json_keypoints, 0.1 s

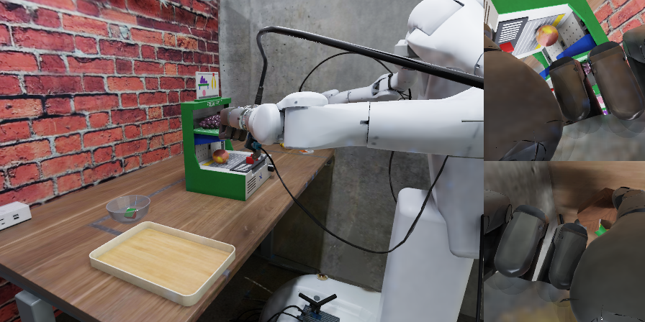R 510 -692 48, -5 -7 -100, -68 73 -2, 36, tips -21 -134 248, -19 -180 249, -3 -137 150, 18 -140 143, 34 -152 127. L 395 295 231, 39 -39 -83, 81 -28 51, 75, tips -55 123 240, -56 212 239, -19 146 142, 0 150 131, 19 159 122. Camera 42 970 418, 45 -85 -28, -88 -47 0
{"right": {"points": [515.7, -684.2, 167.4, 528.7, -712.9, 48.3, 490.6, -671.9, 47.4], "thumb": [-20.6, -133.7, 247.9], "index": [-19.4, -180.3, 249.4], "middle": [-3.4, -137.3, 150.1], "ring": [18.3, -139.8, 142.8], "little": [34.0, -151.7, 126.8]}, "left": {"points": [348.3, 342.0, 330.6, 433.9, 281.8, 255.0, 356.5, 308.7, 206.1], "thumb": [-55.1, 123.4, 240.0], "index": [-56.3, 211.5, 238.9], "middle": [-19.1, 145.7, 141.9], "ring": [-0.2, 150.5, 131.5], "little": [18.9, 159.0, 122.3]}}

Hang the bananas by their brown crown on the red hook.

{"right": {"points": [515.3, -683.9, 176.3, 526.8, -711.0, 57.2, 491.7, -673.2, 56.3], "thumb": [-20.8, -133.4, 248.0], "index": [-19.5, -180.7, 249.5], "ring": [18.3, -139.9, 142.7]}, "left": {"points": [348.6, 341.9, 330.8, 435.1, 281.1, 255.8, 355.4, 309.0, 205.5], "thumb": [-55.0, 123.6, 240.0], "ring": [-0.1, 150.4, 131.5]}}
